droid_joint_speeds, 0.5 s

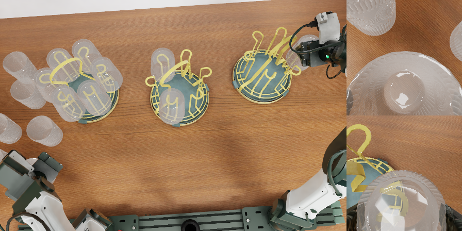R joints -23 106 84 -34 -19 -27, 458 -378 173, 62 10 -78, 18 -98 2, 68. L joints 49 57 22 -21 0 1, 163 435 74, 37 43 -82, 75 -66 0, 93. Camera 15 32 903, 34 0 -94, -6 -100 -2

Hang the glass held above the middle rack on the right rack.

[0.00, 0.01, 0.00, 0.00, -0.01, -0.01, 0.71, 0.00, 0.01, 0.02, -0.03, -0.02, 0.00, 0.00]
